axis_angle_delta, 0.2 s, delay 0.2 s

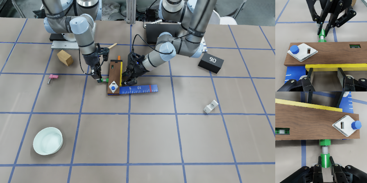R 357 -168 22, 31 18 -93, 95 0 31, 20. L 355 -36 26, 0 -67 -74, -100 0 0, 56. Camera 891 -2 803, -51 5 -86, 1 100 5

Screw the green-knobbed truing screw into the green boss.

right position: 0.4 0.1 0.2; rotation: 0.00 1.00 0.00 22.1; gripper: 0.0
left position: 0.0 0.0 0.0; rotation: 0.90 -0.22 0.38 0.1
